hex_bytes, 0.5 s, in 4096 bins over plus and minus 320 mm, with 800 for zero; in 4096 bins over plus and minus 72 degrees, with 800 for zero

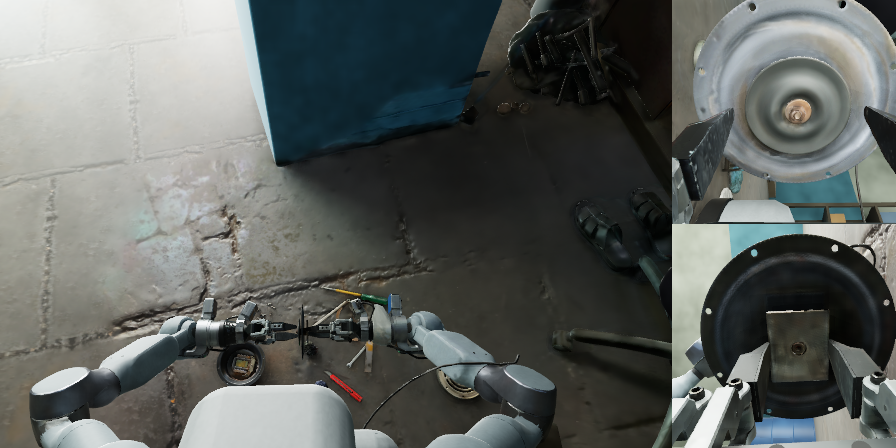R -46 1213 321, -100 0 -2, 0 100 0, 39. L -84 1212 321, 100 -1 4, -1 -100 1, 82. Camera 1453, 1 89 46, 100 -2 0

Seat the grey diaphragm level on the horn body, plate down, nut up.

800800800800800800FFF8037FE800801805801980
